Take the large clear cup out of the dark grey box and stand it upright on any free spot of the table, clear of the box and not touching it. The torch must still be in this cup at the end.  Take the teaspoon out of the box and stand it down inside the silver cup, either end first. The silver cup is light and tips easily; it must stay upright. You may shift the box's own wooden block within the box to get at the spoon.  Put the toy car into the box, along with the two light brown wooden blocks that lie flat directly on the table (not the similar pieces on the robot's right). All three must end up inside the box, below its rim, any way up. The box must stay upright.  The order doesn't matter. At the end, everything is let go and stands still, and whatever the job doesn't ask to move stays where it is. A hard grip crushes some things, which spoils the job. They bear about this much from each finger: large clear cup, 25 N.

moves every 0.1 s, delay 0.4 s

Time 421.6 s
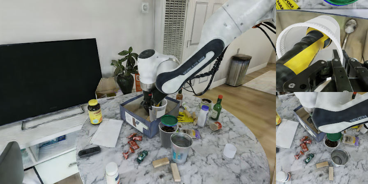C527 R516615419510595531427528438010e603495350

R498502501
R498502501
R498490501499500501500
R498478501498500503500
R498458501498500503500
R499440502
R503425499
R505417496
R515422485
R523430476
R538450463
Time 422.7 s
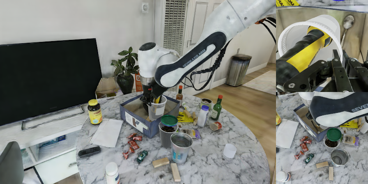C527 R515603420508595530426526438010e606491349

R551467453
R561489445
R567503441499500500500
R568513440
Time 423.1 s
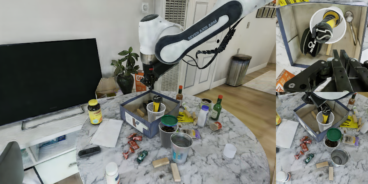C527 R517579417507595530426525438010e613480341

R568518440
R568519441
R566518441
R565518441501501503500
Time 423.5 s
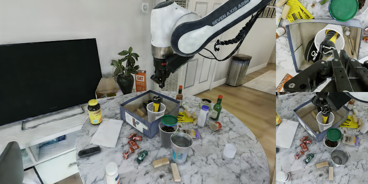C527 R533576400509595528427526436010e625469329

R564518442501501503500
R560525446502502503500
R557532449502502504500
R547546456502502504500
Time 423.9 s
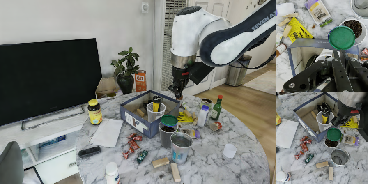C527 R548582386510596527428526436010e634463317

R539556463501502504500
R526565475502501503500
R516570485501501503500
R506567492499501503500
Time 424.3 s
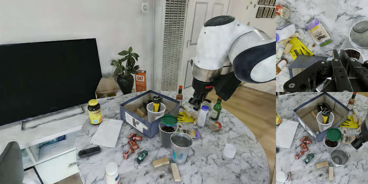C527 R564591371509596527427525436010e641460308

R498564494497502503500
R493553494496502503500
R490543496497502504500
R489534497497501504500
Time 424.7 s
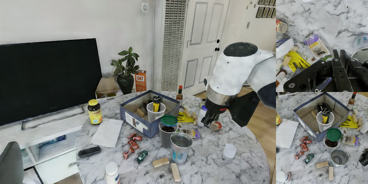C527 R573609366509595531428528437010e637462313

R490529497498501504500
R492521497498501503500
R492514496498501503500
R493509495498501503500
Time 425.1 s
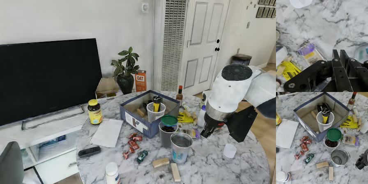C527 R573621366509595530427527437010e630465325

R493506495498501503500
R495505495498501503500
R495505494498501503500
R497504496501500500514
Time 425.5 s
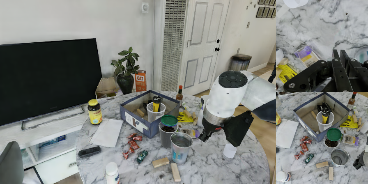C527 R572624366509595530427527437010e628467329

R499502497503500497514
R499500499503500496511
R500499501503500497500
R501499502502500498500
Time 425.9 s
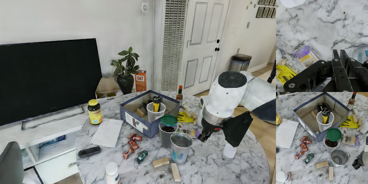C527 R571624365508595529426525437012e628468329

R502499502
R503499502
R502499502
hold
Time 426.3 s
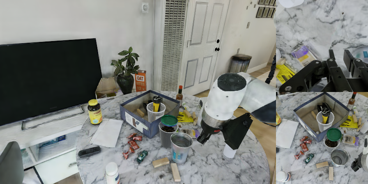C527 R570625365509595530427527437024e627468330

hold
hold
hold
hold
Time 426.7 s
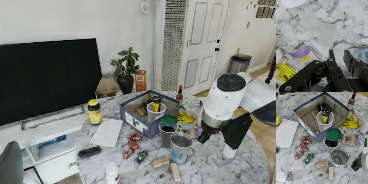C527 R571625365510594531427528438024e627468329

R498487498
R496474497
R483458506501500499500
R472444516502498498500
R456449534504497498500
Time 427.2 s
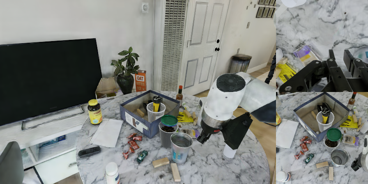C527 R571625365510594531427529438024e627467328

R444461546504496497500
R436478554503496497500
R431492557500497496500
R427502559498497495500
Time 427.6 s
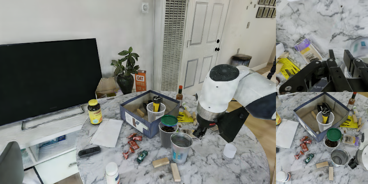C527 R563613368511594532427530439024e628466325

R424507561498497495500
R423509563499497495500
R422508564499497495500
R429512562500497495500
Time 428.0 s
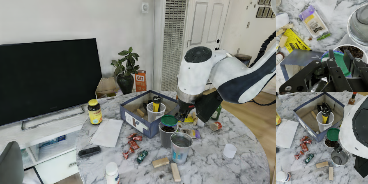C527 R545603384512591539429535439024e623470329

R436516560501496495500
R456525549501496496500
R472531540501496496500
R486526527500497497500
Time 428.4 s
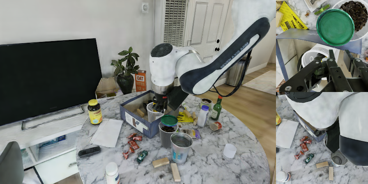C527 R522603402515590540432539438024e610483342

R493516518500497497500
R496506511500498498500
R497499508500498498500
R498497507500497498500
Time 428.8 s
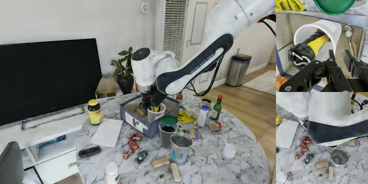C527 R514610411517590541433541438024e603493347

R499498506500497498500
R500500505
R501502503
R500503501
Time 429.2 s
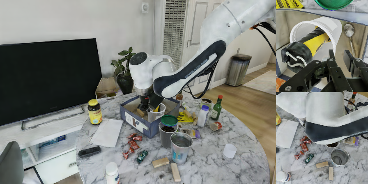C527 R513611413518590541434541438024e601496349

R500502500
hold
hold
hold
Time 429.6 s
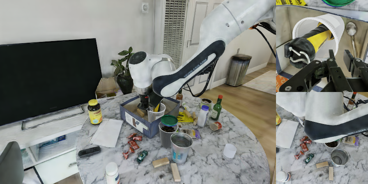C527 R514611414518589542436543436024e601497349

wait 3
R502508503
R504516507
R505524510
R503529512
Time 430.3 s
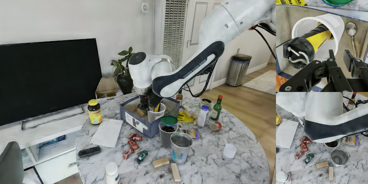C527 R513612414518589541436542436024e600497349

R499526511498499504500
R496521510497499506500
R495515507496499508500
R496510506495499508500
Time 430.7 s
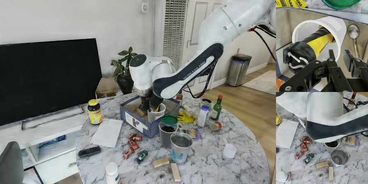C527 R516616416520589540436543437024e600499350

R496508504494499509500
R497508501493499509500
R497508498493499509500
R498509496492499508500
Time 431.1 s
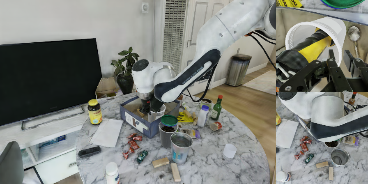C527 R516621419516591538434538435024e600501353

R499507495494499507500
R499505495496499505500
R499504494497499504500
R499503494498499503500
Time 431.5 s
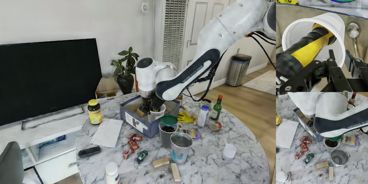C527 R515623420511594533432531434024e602502355

R499502493498499503500
R499502494498499503500
R500502496
R501500498
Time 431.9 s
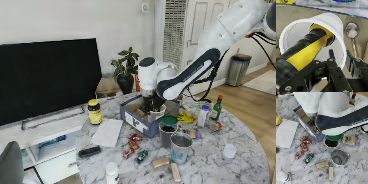C527 R515624420509595531431528433024e603502356

hold
R501498500
R501498500
R501498500
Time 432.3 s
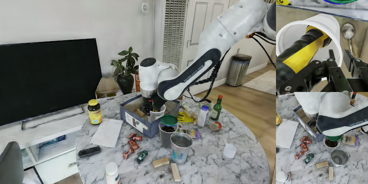C527 R515625419506595530431525432024e604502357

R501498500
R501498500
R501498500
R501498500
R501498500
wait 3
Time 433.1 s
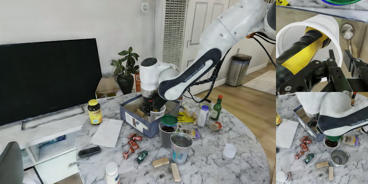C527 R515624419506595529431525432024e604502357

hold
hold
R500500501501500500486
R500500501501501500486
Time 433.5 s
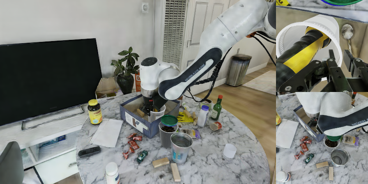C527 R515624419506595529431525432024e604501357

R500500501501501500490
hold
R500500502503501498500
R499500502504501496500
R499500503506501494500
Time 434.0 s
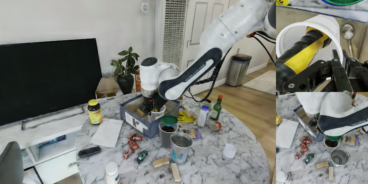C527 R515624419506595530431525432010e604501357

R500499505507501492500
R500498505506501493500
R500498507504501495500
R499491508502502498500
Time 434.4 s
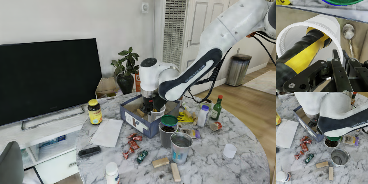C527 R515624419507594532432528432010e603501356

R499484509
R498475508498502501500
R498466505495501504500
R499470503495501503500
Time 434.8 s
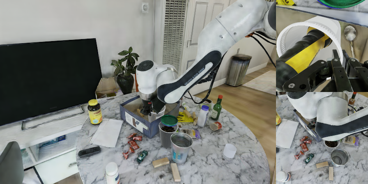C527 R515624418511593536434534433010e601501354

R500477502496500502500
R502486499497500500500
R502493496497500500500
R501496495497499499500
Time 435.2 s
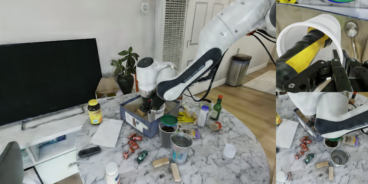C527 R514619420509593535432531434010e602500354

R501495496497499500500
R501494498
R502494499
R502496500
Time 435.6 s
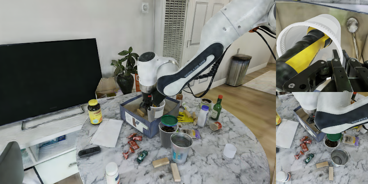C527 R514617420508594534431530434010e604498354

R502498500
hold
hold
hold
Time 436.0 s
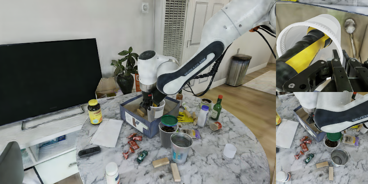C527 R514615420508594532432529433010e604498354

hold
hold
hold
R498490501
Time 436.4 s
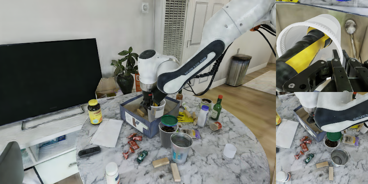C527 R515615419508594532432529433010e605497354

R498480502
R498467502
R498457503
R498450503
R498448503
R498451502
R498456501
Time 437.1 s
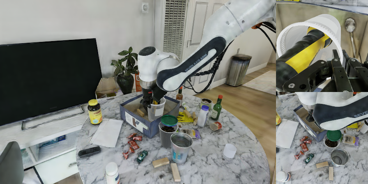C527 R514609420508594532432529433010e606494352

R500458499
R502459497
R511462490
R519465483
